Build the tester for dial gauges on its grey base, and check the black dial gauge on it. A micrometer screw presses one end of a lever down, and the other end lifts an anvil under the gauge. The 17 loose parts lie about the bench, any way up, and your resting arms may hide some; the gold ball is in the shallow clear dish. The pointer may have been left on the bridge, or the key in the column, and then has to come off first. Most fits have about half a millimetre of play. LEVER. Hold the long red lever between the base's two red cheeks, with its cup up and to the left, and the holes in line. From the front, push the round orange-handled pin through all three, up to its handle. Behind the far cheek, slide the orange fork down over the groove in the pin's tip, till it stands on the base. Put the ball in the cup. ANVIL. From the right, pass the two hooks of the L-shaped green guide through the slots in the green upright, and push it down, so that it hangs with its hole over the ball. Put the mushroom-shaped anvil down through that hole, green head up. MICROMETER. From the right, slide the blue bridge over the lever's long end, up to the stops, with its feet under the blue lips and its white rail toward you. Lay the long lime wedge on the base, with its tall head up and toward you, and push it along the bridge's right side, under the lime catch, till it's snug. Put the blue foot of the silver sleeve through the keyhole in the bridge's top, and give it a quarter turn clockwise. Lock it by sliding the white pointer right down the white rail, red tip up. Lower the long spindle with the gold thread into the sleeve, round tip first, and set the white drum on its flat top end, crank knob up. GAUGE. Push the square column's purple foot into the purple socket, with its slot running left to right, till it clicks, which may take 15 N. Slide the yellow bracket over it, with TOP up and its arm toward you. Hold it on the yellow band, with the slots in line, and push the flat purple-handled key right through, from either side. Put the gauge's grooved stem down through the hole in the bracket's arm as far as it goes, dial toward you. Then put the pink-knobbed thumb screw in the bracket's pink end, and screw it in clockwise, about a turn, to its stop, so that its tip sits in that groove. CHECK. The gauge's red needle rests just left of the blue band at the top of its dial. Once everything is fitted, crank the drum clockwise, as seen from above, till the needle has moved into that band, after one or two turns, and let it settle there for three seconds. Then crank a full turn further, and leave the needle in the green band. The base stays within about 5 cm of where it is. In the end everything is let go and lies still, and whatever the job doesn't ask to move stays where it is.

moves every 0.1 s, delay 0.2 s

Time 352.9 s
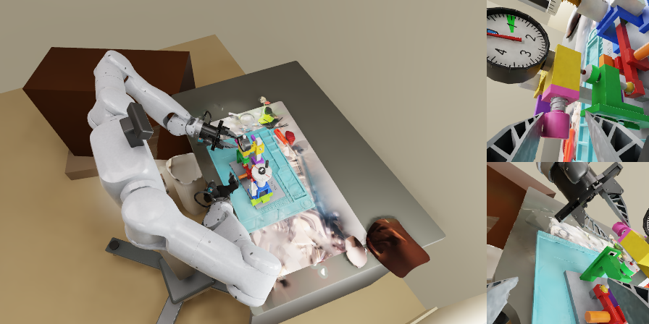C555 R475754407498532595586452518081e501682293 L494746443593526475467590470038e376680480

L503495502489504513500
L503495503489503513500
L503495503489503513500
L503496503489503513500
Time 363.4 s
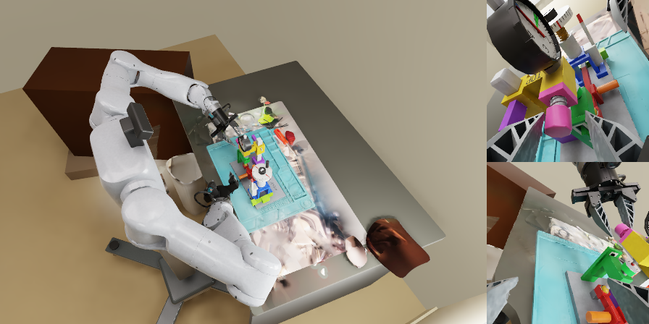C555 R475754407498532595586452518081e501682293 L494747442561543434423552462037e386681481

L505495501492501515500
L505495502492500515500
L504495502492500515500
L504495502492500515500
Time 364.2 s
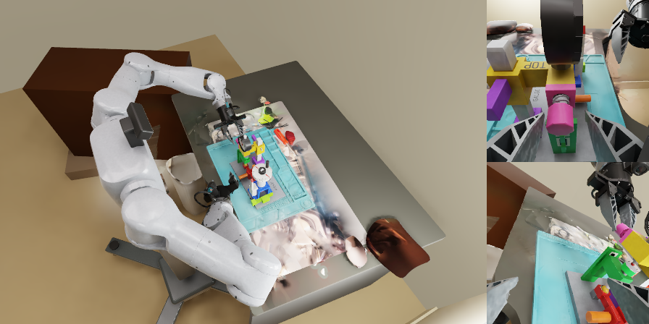C555 R475754407498532595586452518081e501682293 L493746442536550422410499457037e399684481

L504496501492500516500
L505497501495499509500
L505497501
L503497502
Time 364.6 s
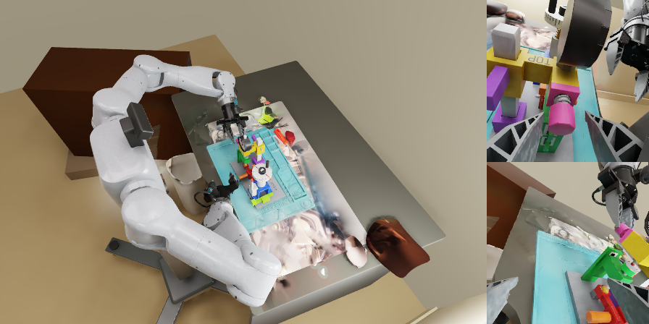C555 R475754407498532595586452518081e501682293 L493746442525549416413474459037e407686480

L503497502
L503497502
L502497501
L502497501
L501498501
hold
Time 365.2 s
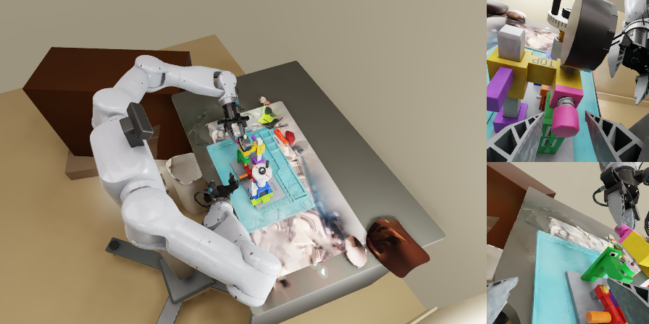C555 R475754407498532595586452518081e501682293 L494745442525548416413473458037e408686480

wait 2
L500502499499500498500
L499503499498501495500
L498504499499500497470
L497505499499500500470
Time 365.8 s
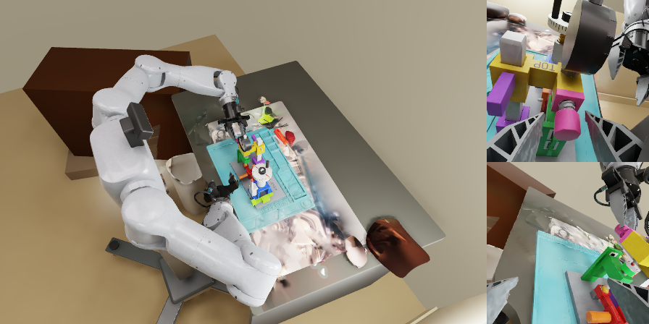C555 R475754407498532595586452518081e501682293 L494745442526547416412476459037e408686480

L497503499499500501482
L497503499499500501487
L498503499500500500487
L498503499500500500487
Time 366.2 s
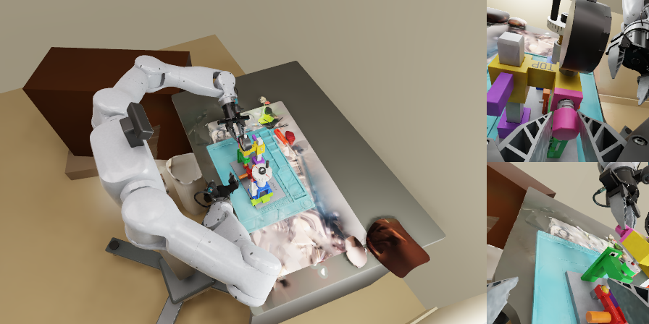C555 R475754407498532595586452518081e501682293 L494745442527546415412477459022e407686480

L499503499505499494490
L500503500510499488490
L499502500510499485490
L499503500509499484490
L500503501509499484490
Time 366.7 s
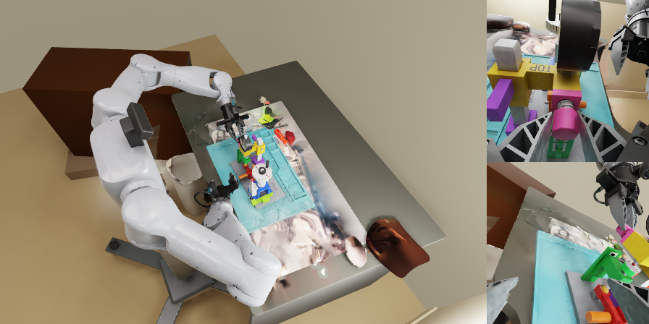C555 R475754407498532595586452518081e501682293 L495745441534549419410491457022e402685481

L500503501509500484490
L500503501509500484490
L500502501508499484490
L500502501508499484490
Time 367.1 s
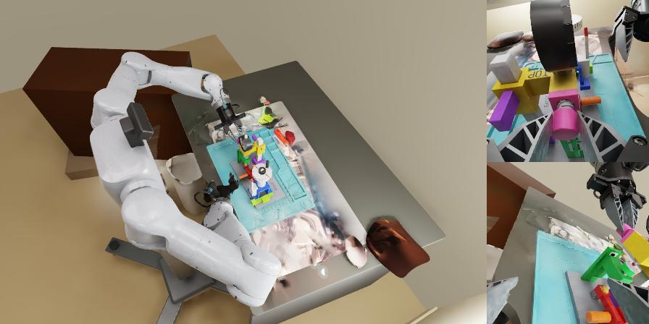C555 R475754407498532595586452518081e501682293 L495745442546548425411519458022e395683482

L500502501508499484490
L500502501508499484490
L499502501508499484490
L499502500508499484490
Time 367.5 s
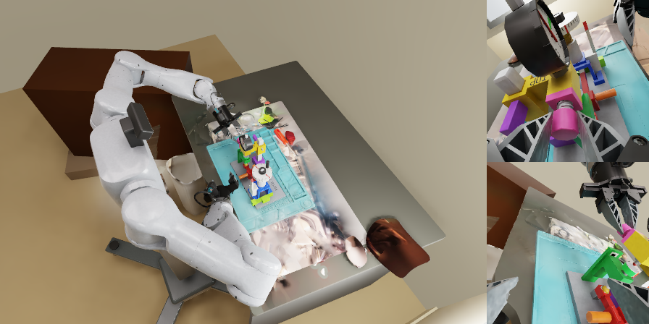C555 R475754407498532595586452518081e501682293 L496745442558544431420545461022e389682481

L499502500508499484490
L499502501508499484490
L499502501508499485490
L499502501508499485490
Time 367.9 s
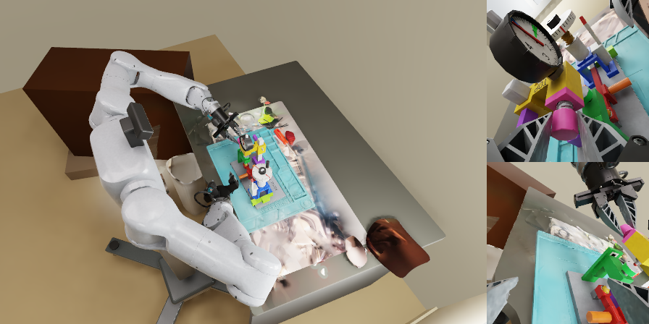C555 R475754407498532595586452518081e501682293 L496744442568535436435568468022e384682481

L500502501509499484490
L500501501509500484490
L500501501508499484490
L500501501508499484490
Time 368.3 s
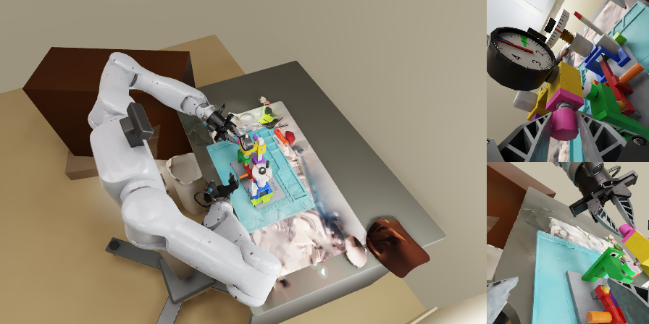C555 R475754407498532595586452518081e501682293 L497744442576525440454586477022e382683480

L500501500508500484490
L500500500508500484490
L501500500508499484490
L501500500508500484490
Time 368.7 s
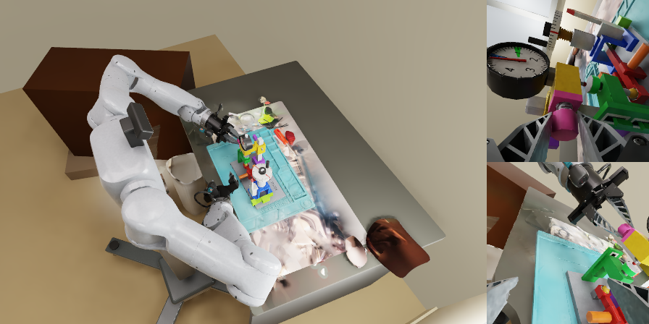C555 R475754407498532595586452518081e501682293 L497743442581513443476596488022e383686480

L500500500508500484490
L501500500508500483490
L501500499507500483490
L501500499507499483490
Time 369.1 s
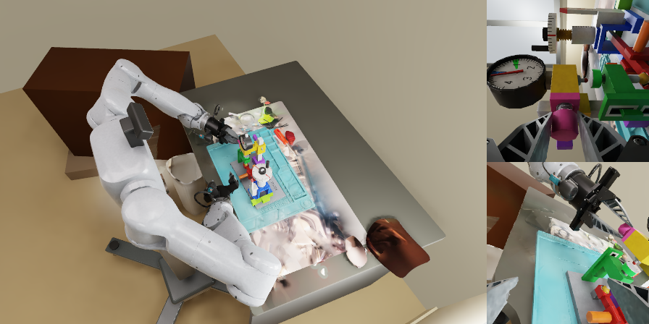C555 R475754407498532595586452518081e501682293 L497743442582500443501600500022e385690479

L500499500508499484490
L500499500508500484490
L501499500508500483490
L501498499508500483490
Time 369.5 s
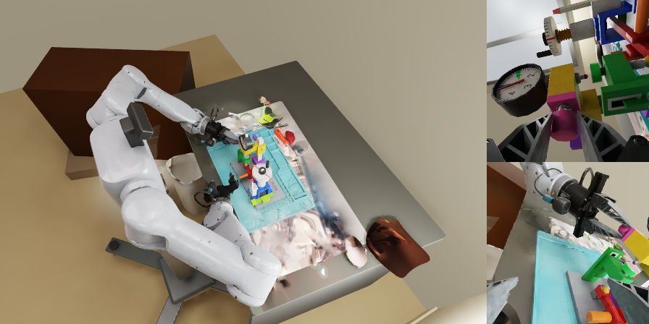C555 R475754407498532595586452518081e501682293 L497743442581486443525596512022e388696477

L501498499508500483490
L501498500504500490490
L501499500501500497490
hold
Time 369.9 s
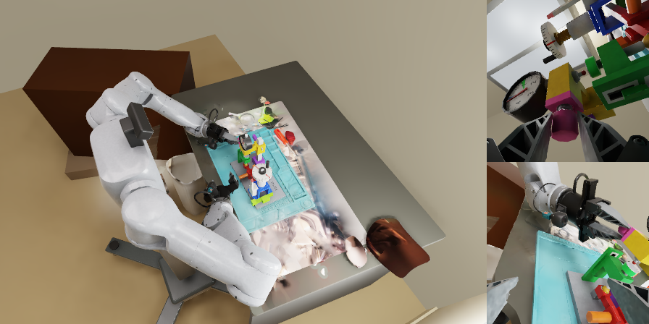C555 R475754407498532595586452518081e501682293 L496742442576475441545586522022e393701475

hold
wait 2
L501499500500500499517
L501499500500500499517
L500499500500500500513
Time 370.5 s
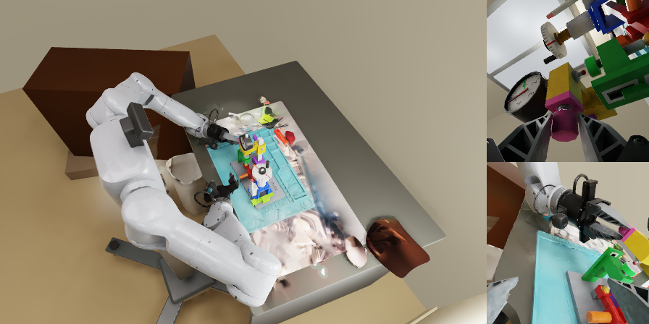C555 R475754407498532595586452518081e501682293 L497742442576474441547586522023e393702475

hold
hold
hold
hold
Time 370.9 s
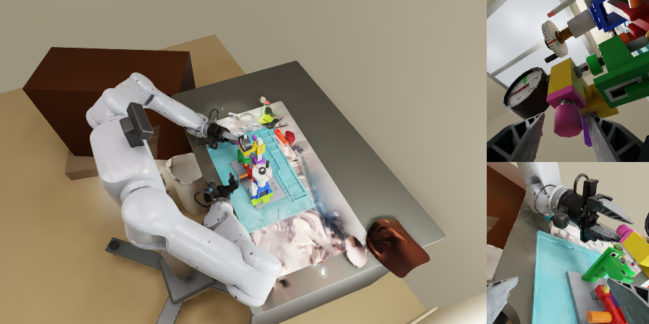C555 R475754407498532595586452518081e501682293 L497742442576473441547585522037e393701475

L500501500496500508500
L501502501492500515500
L500499500492501517500
L502497501492501516500
L502495501492500516500
L501496501492500517500
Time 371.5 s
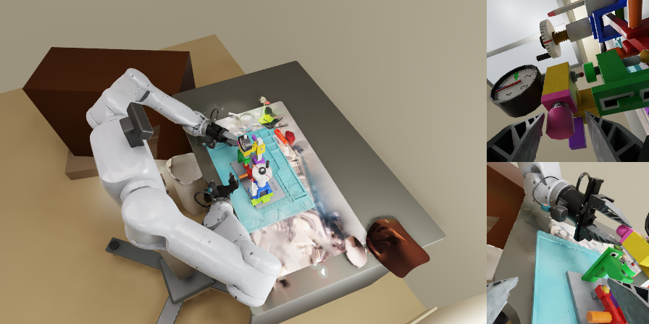C555 R475754407498532595586452518081e501682293 L497744442580485443527595513037e390697477

L501496501492501517500
L502496501492501516500
L502496501492500516500
L502496501492500516500
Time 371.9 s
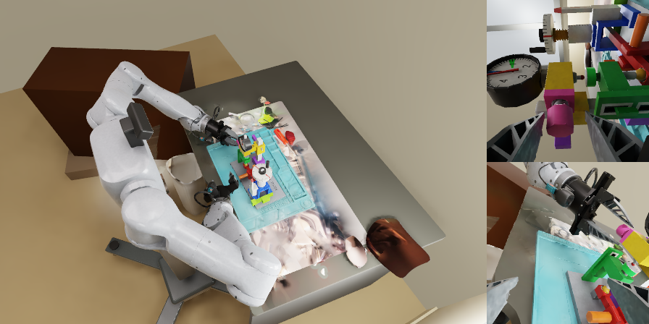C555 R475754407498532595586452518081e501682293 L497745442583499443501600500037e386691479

L501495501492501516500
L502495501492501516500
L503494501493501516500
L503494501493501516500
